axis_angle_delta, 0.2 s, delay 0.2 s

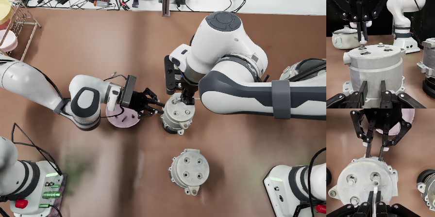R 289 -62 223, -4 11 -99, 100 6 -3, 7. L 274 18 147, -17 -95 -25, -98 18 1, 27. Camera -2 20 838, 37 -1 -93, 2 -100 2

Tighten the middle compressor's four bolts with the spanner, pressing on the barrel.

right position: 0.1 0.5 -1.5; rotation: 0.64 -0.25 -0.72 0.2; gripper: 0.0
left position: -0.1 -0.4 -0.4; rotation: 0.78 -0.35 -0.52 0.6; gripper: 2.7
